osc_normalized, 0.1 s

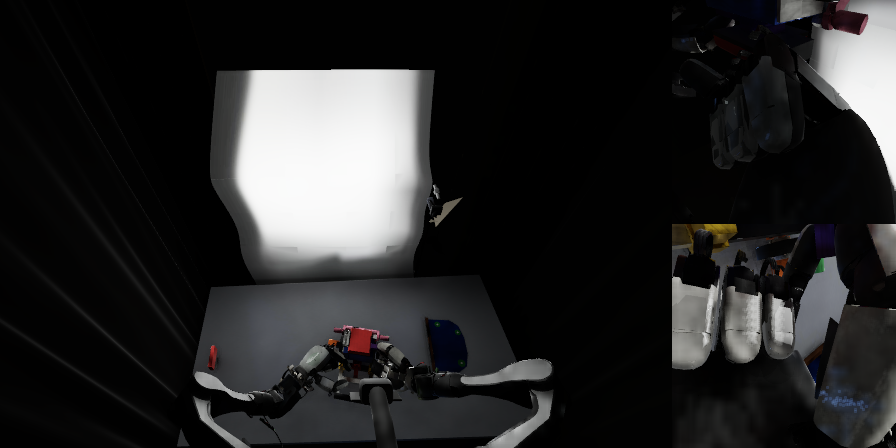R 408 -98 124, 95 30 -1, 0 1 100, 12, tips 31 93 73, 33 55 78, 25 75 10, 40 75 -2, 55 74 -17. L 319 22 141, -36 -93 12, 93 -33 18, 25, tips 35 -99 69, 35 -48 71, 16 -73 11, 31 -72 -3, 44 -72 -18. Camera -56 55 1193, 70 -2 -71, -4 -100 -2

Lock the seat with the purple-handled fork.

[-0.001, 0.004, 0.000, 0.000, 0.000, 0.000, 0.50, -0.001, 0.007, 0.002, 0.000, -0.009, 0.003, 0.000, 0.000, 0.000, 0.000, 0.000, 0.000, 0.000, 0.000, 0.000, 0.000, 0.000, 0.000, 0.000, 0.000, 0.000, 0.34, 0.000, 0.000, 0.000, 0.000, 0.000, 0.000, 0.000, 0.000, 0.000, 0.000, 0.000, 0.000, 0.000, 0.000, 0.000]
